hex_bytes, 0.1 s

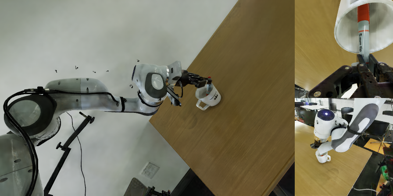R -121 493 631, 50 85 15, -27 -1 96, 14. Camera 605, -47 44 77, 69 73 0

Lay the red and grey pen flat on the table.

7A68027A9800800800FFF
